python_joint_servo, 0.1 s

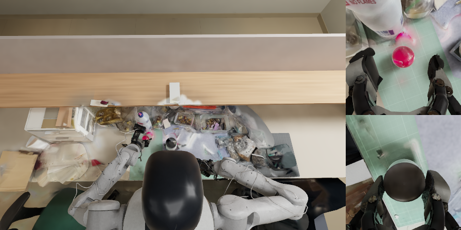R joints -43 -10 6 -123 -45 -15 35, 241 -217 35, 13 40 -91, 95 -32 -1, 62. L joints 78 -54 -58 -117 59 19 -55, 427 157 112, 64 -24 -73, -35 -94 0, 75. Camera 66 -11 1343, 39 -1 -92, -2 -100 1
right.servo_j([-0.756, -0.177, 0.100, -2.149, -0.792, -0.253, 0.614])
right.gripper.move(0.062)
left.servo_j([1.359, -0.949, -1.019, -2.037, 1.030, 0.340, -0.952])
left.gripper.move(0.075)

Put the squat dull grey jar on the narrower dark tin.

right.servo_j([-0.692, -0.207, 0.152, -2.207, -0.695, -0.248, 0.737])
right.gripper.move(0.045)
left.gripper.move(0.074)
